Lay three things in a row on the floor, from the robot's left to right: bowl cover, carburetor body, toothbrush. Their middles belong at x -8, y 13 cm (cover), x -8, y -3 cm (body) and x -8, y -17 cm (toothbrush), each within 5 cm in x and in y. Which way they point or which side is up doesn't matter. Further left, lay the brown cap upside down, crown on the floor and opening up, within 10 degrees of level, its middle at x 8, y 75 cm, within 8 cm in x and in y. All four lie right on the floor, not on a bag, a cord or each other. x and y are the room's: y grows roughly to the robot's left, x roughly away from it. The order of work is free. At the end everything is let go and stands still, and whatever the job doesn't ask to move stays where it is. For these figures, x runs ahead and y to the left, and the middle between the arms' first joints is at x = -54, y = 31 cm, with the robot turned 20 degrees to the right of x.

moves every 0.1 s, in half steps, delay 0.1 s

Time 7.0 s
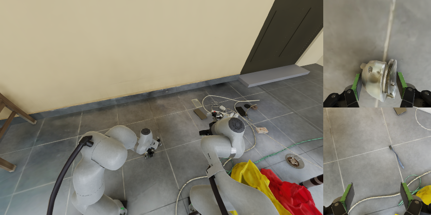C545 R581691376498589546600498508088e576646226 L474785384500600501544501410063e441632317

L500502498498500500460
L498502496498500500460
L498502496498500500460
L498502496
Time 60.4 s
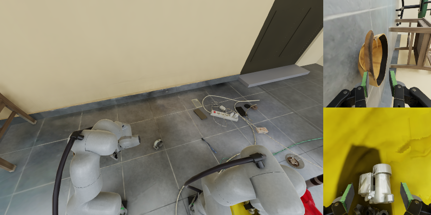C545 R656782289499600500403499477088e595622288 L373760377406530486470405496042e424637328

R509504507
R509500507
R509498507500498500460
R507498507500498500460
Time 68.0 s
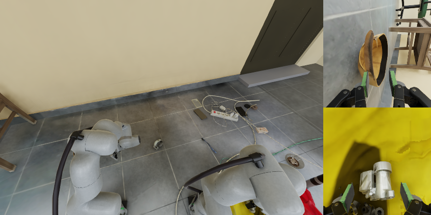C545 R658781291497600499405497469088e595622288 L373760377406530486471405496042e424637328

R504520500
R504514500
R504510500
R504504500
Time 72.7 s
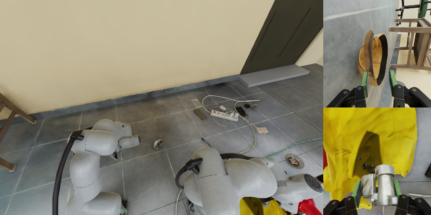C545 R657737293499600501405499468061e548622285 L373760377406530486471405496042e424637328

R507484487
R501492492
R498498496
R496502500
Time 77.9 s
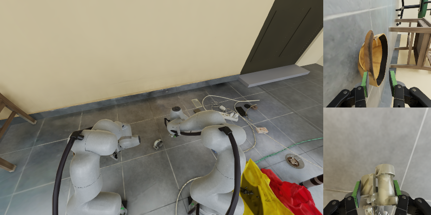C545 R529769423500600499547499412061e578636337 L373760377406530486471405496042e424636328

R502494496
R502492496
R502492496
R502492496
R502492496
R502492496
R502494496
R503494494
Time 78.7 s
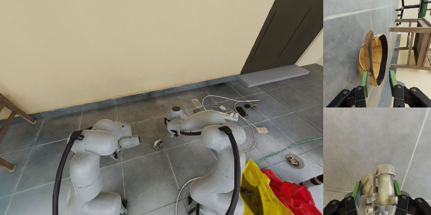C545 R529768423500600499547500412061e578637338 L373760377406530486471405496042e424636328

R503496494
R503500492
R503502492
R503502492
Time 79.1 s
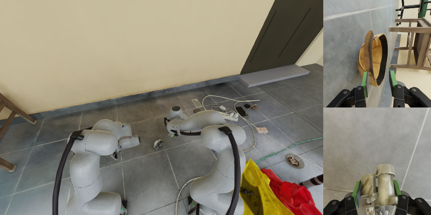C545 R529768423500600500547500412061e577636337 L373760377406530486471405496042e424636328

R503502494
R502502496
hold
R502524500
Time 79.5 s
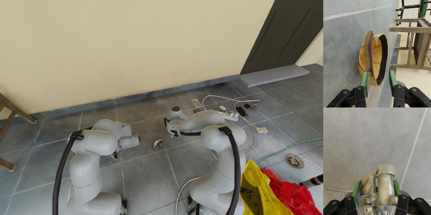C545 R529768422501600499548499412061e577636337 L373760377406530486471405496042e424636328

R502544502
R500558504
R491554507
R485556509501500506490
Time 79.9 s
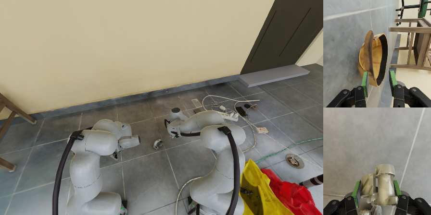C545 R531771421503600499547498412061e577637338 L373760377406530486471405496042e424636328

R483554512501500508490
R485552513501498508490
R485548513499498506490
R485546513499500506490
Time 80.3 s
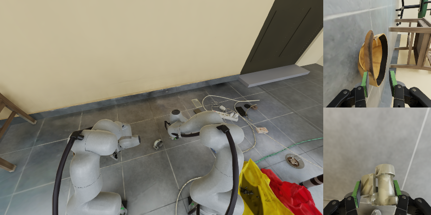C545 R531776421503600499548498412061e577639340 L373760377406530486471405496042e424636328

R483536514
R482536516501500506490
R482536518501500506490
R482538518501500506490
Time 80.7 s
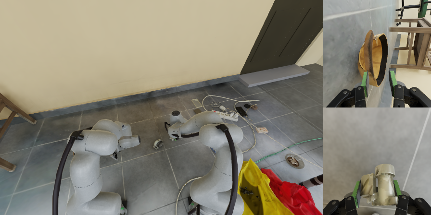C545 R531779420503600499547498412061e577640342 L373760377406530486471405496042e424636328

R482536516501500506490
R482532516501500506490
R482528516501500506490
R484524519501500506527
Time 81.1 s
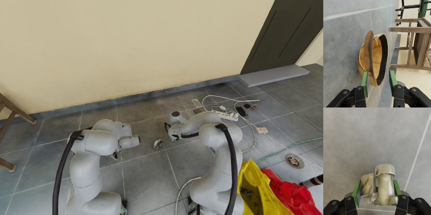C545 R531780420503600499547498412061e577641342 L373760377406530486471405496042e424636328

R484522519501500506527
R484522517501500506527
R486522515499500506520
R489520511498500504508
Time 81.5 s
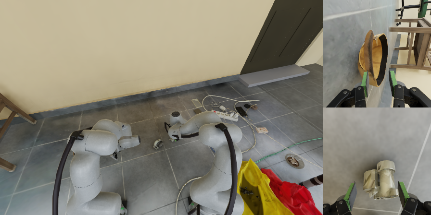C545 R530781422501600500547500412088e577642344 L373760377406530486471405496042e424636328

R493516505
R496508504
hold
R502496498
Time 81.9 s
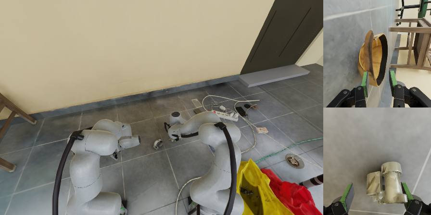C545 R529784423500600499547499412088e578644346 L373760377406530486471405496042e424636328

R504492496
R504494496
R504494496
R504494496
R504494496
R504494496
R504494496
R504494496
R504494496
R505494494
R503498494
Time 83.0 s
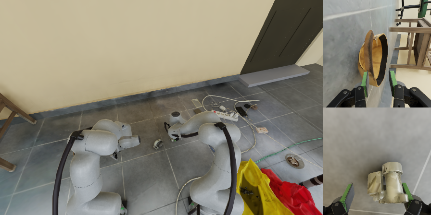C545 R529783423500600499547499412088e578644346 L373760377406530486471405496042e424636328

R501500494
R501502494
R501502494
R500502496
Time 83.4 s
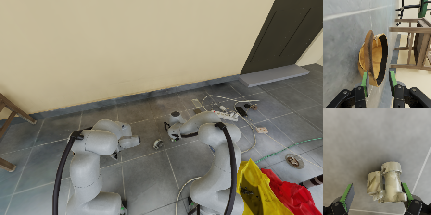C545 R529783423501600499547499412088e578644346 L373760377406530486471405496042e424636328

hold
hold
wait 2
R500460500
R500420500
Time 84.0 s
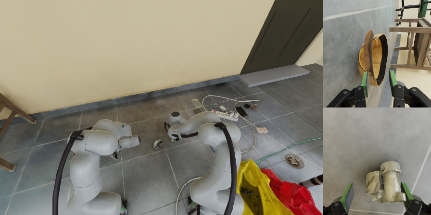C545 R529783423501600499548499412088e578643345 L373760377406530486471405496042e424636328

R519388492500492502500
R536370483500484502500
R563406472500472502500
R582448464498464500500
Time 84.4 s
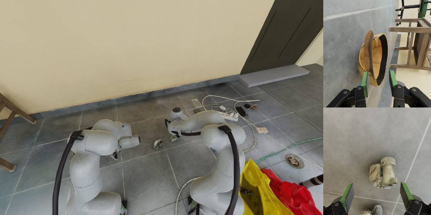C545 R533767423501600501555500417088e579636337 L373760377406530486471405496042e424636328

R570484465496470502500
R568504466496468504500
R563510472497464508500
R548506481499470508500
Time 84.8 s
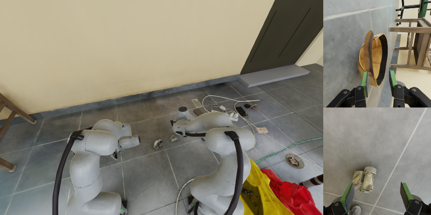C545 R546765419504600499568497427088e581631330 L373760377406530486471405496042e424636328

R554502481501468508460
R560500482501466508460
R550496485501470506460
R556496485503468506470
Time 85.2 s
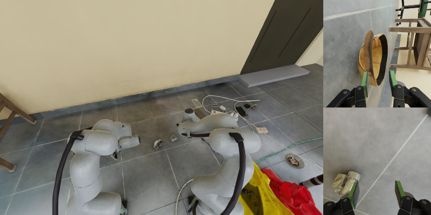C545 R558767415503600498582496443056e585630327 L373760377406530486471405496042e424636328

R560498484503464506484
R550496487503470506495
R556496487503468506500
R562496486503466506500
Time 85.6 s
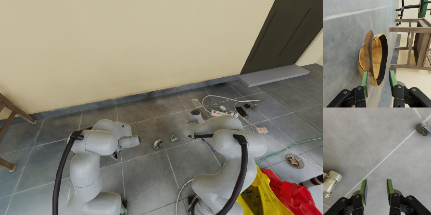C545 R569769411503600498591497460040e588629323 L373760377406530486471405496042e424636328

R549496491503470506500
R555496489503468506500
R559498490505464507500
R549496493506470505500
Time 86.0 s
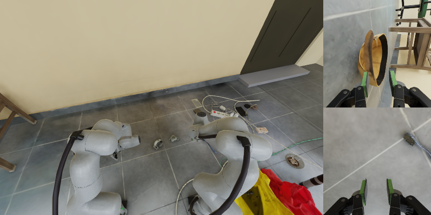C545 R579770408502600497597497475040e591628321 L373760377406530486471405496042e424636328

R557496492506468505500
R563496490506464505500
R553494495506470503500
R561496494506468503500
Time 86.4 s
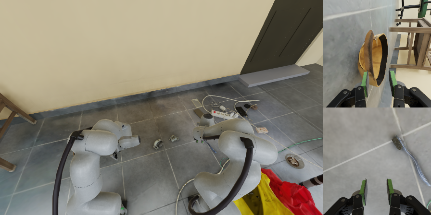C545 R591771404501600497600499496040e594628318 L373760377406530486471405496042e424636328

R567496495506464503500
R557496498506468503500
R562496498506466503500
R560498500506466501500
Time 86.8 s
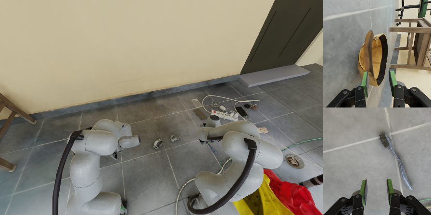C545 R601772401500600497599500513040e597628316 L373760377406530486471405496042e424636328

R556498502506466501500
R538498506506476501500
R529500509508480503500
R525500513508482503500
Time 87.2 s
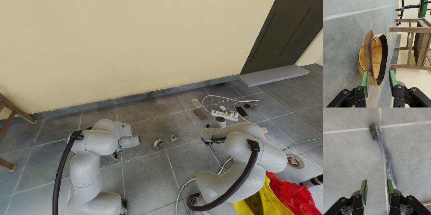C545 R610772398501600497596500527040e599628314 L373760377406530486471405496042e424636328

R523500512508484503500
R523500514506486503500
R519502516506488503500
R514502517506488503500
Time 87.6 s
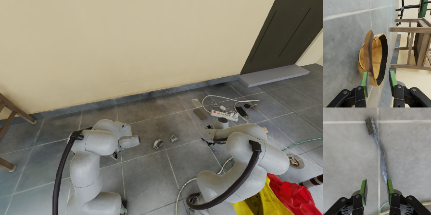C545 R614772397502600497594499534040e600628313 L373760377406530486471405496042e424636328

R512502519506488503500
R514502519506490505500
R512504519508490505500
R508504521508494505500
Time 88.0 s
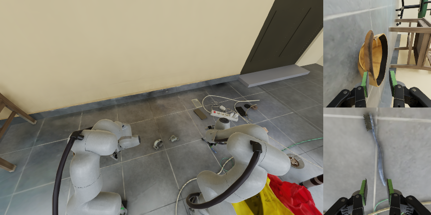C545 R616772396502600497592499539040e600628312 L373760377406530486471405496042e424636328

R502504522508496505500
R498504524506498505500
R495504526506498505500
R493504525506498505500
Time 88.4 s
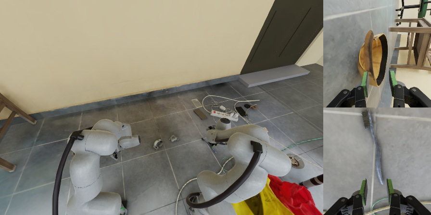C545 R617772396502600497591499540040e601628312 L373760377406530486471405496042e424636328

R493504525506500505500
R495504526506500505500
R498504522506502505500
R500502516
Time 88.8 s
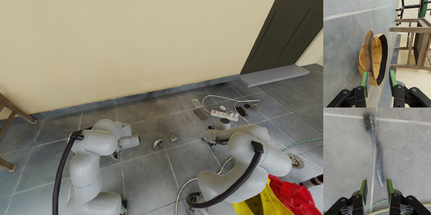C545 R617772397501600499591499542040e602628312 L373760377406530486471405496042e424636328

R501500510
R500500504
hold
hold
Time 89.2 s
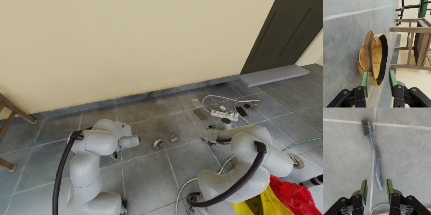C545 R617773399500600501591500541040e604629312 L373760377406530486471405496042e424636328

hold
hold
R500498496
R502498496
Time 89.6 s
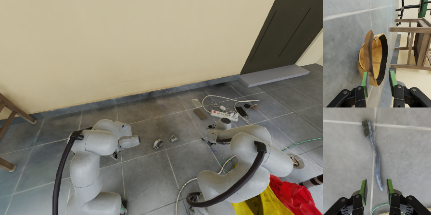C545 R617773399500600501592500540040e604630313 L373760377406530486471405496042e424636328

R502498496
R502498496
R500498496
R502520496
R502540496
R500554496498502500500
R494558499
R492556503501502506500
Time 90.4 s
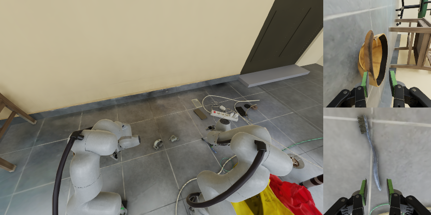C545 R618777398503600500592498540040e606631314 L373760377406530486471405496042e424636328

R493548505501502506500
R497540508
R499534510
R499526512
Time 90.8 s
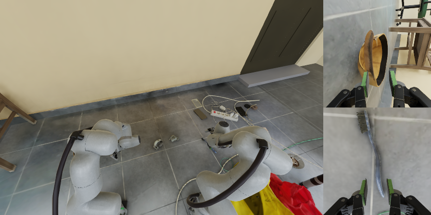C545 R617782397501600500592499539040e609633316 L373760377406530486471405496042e424636328

R499526512
R499526512
R499530510
R499526510
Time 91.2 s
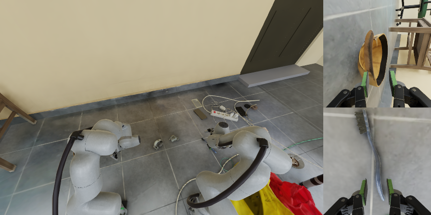C545 R617784397501600500592499539040e610635318 L373760377406530486471405496042e424636328

R499522510
R499516510
R501514510
R499512508
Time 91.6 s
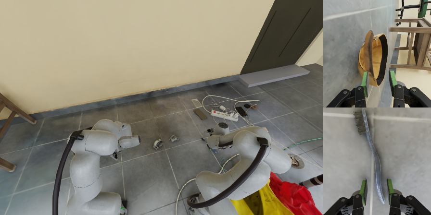C545 R617786398501600500592499539040e611636319 L373760377406530486471405496042e424636328

R499508506
R500504504
R500500502500500500460
R500498500500500500460
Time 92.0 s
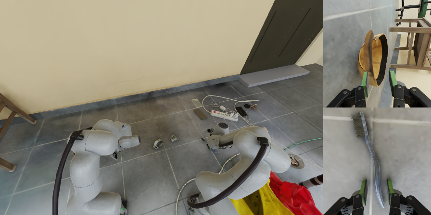C545 R617787399500600500592500539038e613637320 L373760377406530486471405496042e424636328

R500498498500500498462
R500498498500500498477
R500498496500500500489
R500498496500500500489
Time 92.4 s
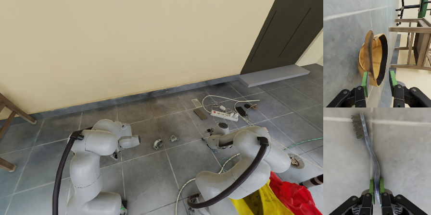C545 R617787399500600500592500539011e613637320 L373760377406530486471405496042e424636328

R500498496500500500489
R500498496
R500498496
R500498496
R500498496
R500498496
R500498496
R500498496
R500498496
R500498496
R500498496
R500498496
R500498496
R500498496
R500498496
R500498496
R500498496
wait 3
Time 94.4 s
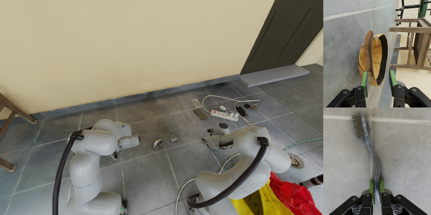C545 R617787398500600500592500539011e613637320 L373760377406530486471405496042e424636328

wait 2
R495478506
R491460507
R487436509
R485420507
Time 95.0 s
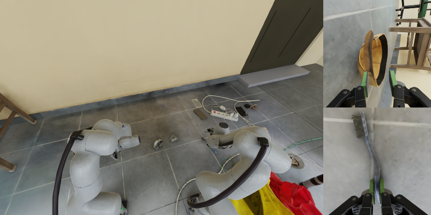C545 R616785399499600501592500539011e611636319 L373760377406530486471405496042e424636328

R492436501
R496458496
R499482494
R497494494
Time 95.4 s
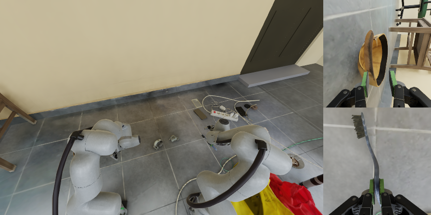C545 R615776400501600501592499540011e606631315 L373760377406530486471405496042e424636328

hold
hold
R498496504
R499498506
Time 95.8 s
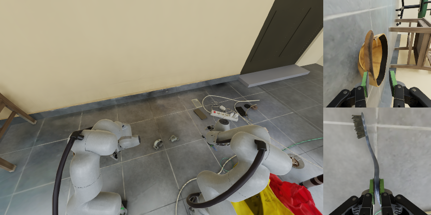C545 R615776399500600501592500539011e605631314 L373760377406530486471405496042e424636328

R499498506
R501498506
R503498506
R503498506
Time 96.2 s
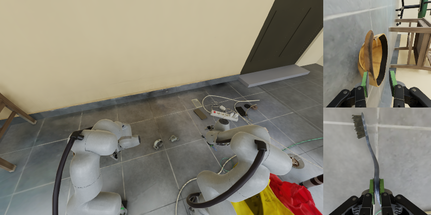C545 R615776399500600500592500539011e605631314 L373760377406530486471405496042e424636328

R502500504
hold
hold
hold
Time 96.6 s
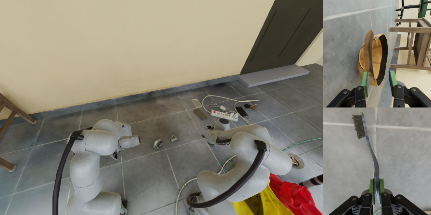C545 R615775400500600500592499539011e605631315 L373760377406530486471405496042e424636328

R472502517
R447504533
R434504540
R421506548
R416508552
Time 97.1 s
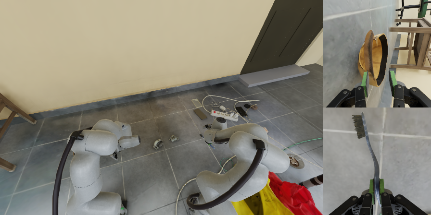C545 R608774404501600500591499540011e604631317 L373760377406530486471405496042e424636328

R416512556
R439514544
R439516546
R439518548
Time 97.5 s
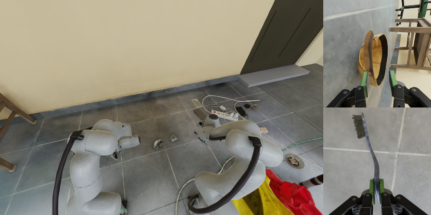C545 R597774409500600500592500540011e602632321 L373760377406530486471405496042e424636328

R430518553
R447518545
R445520547
R445522549
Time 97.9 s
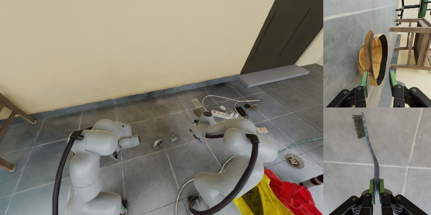C545 R585773416499600500592501540011e601634326 L373760377406530486471405496042e424636328

R436522554
R449522545
R447524547
R445526549
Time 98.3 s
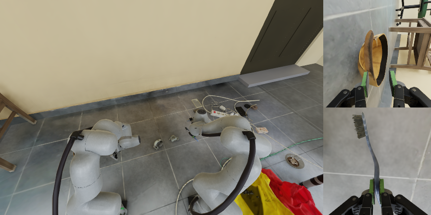C545 R575773422499600500592501540011e600637331 L373760377406530486471405496042e424636328

R443528553
R451528547
R466542539
R481552530
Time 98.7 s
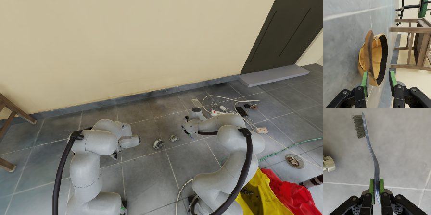C545 R566774427498600500592501540011e598640336 L373760377406530486471405496042e424636328

R492558523
R494558520
R494552520
R494544520
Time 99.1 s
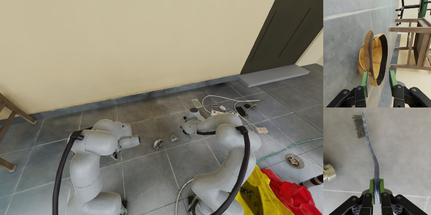C545 R565779428499600499592502540011e598643339 L373760377406530486471405496042e424636328

R496540518
R500540516504502496490
R503540514504502496490
R503542512504502496490
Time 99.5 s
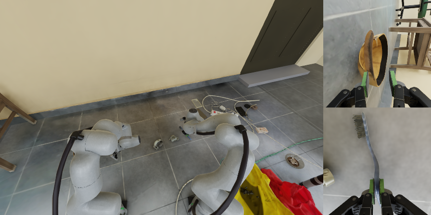C545 R564782429499600498592502540011e599646342 L373760377406530486471405496042e424636328

R501536514504502496490
R499532514504502496490
R499526514504502496529
R499524514506502497529
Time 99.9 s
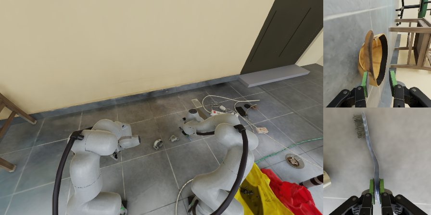C545 R564783429499600498592502539011e599647343 L373760377406530486471405496042e424636328

R501524512506502497529
R501524512504502496518
R499522508504500498506
R497516506
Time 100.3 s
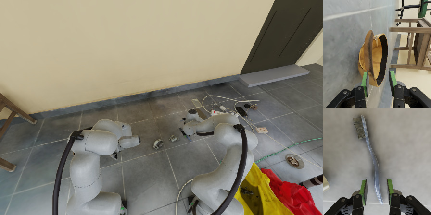C545 R564785430500600499592500539040e599648344 L373760377406530486471405496042e424636328

R499508506
hold
R502496502
R502494500
